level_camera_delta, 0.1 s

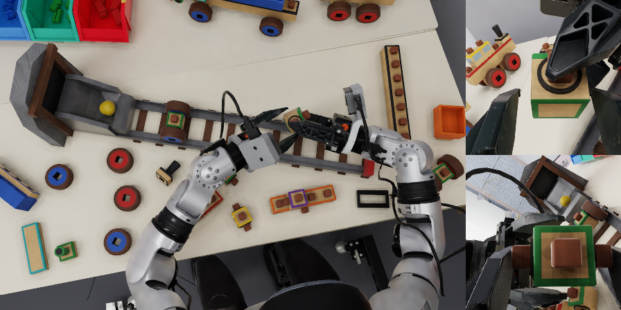R 110 678 224, -96 -1 29, 15 84 53, 57. L 98 678 220, 83 11 55, 47 40 -79, 45. Camera 822, 0 97 23, 100 0 0

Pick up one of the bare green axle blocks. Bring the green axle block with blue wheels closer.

R500500500500500500459 L509500505501501500499
